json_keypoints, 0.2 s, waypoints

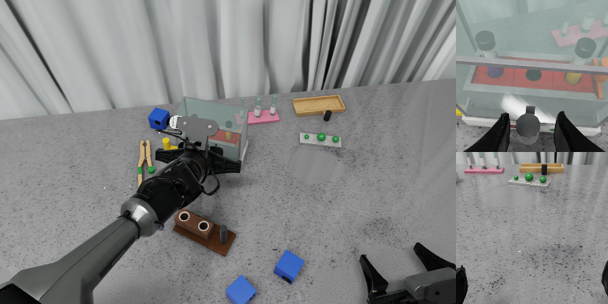R 179 -283 55, 97 6 -25, 7 -100 3, 100. L 447 39 92, 79 -24 -57, -30 -96 -1, 34. Camera 8 50 657, 60 -8 -80, -14 -99 0
{"right": {"points": [62.6, -290.5, 84.4, 174.5, -223.8, 52.9, 182.7, -343.1, 56.6]}, "left": {"points": [352.5, 67.3, 160.2, 439.1, 13.1, 91.7, 455.0, 64.7, 92.3]}}

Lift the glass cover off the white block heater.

{"left": {"points": [352.8, 67.4, 158.9, 439.2, 14.0, 89.8, 454.7, 65.3, 90.2]}}
